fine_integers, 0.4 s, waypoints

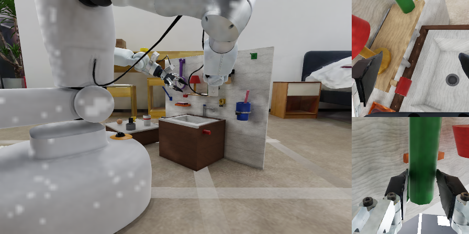R 615 -60 474, 71 70 0, -70 71 0, 28. L 524 53 409, 60 -60 -53, -80 -41 -44, 81. Camera -212 -768 448, 62 76 -18, 77 -63 0
61521,-5950,47420,-6076,14810,6053,2837,52412,5347,40875,20787,-16330,14635,8142

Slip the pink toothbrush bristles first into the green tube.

61320,-5942,48412,-6095,14824,6050,1283,52675,4250,40877,20815,-16332,14646,7608
